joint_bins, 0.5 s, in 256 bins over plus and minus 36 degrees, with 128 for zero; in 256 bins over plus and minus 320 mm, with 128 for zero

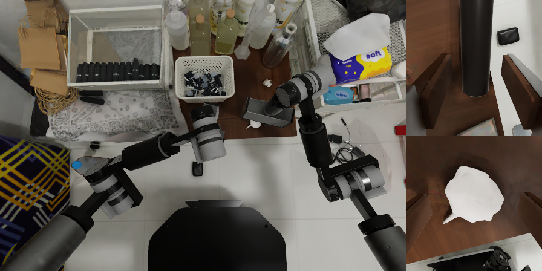R joints 148 -100 -112 -65 15 121 44, 580 -146 34, 0 -1 -100, -26 -97 0, 60. L joints -130 -108 154 -80 -33 107 30, 529 30 37, -2 -8 -100, -97 26 0, 35. Torso joints 203. Base. Camera 411 51 816, 15 0 -99, -1 -100 0

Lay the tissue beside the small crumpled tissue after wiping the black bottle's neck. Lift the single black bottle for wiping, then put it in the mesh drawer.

124 129 126 130 127 122 127 178 134 127 128 133 136 123 133 89 128 128 128 128
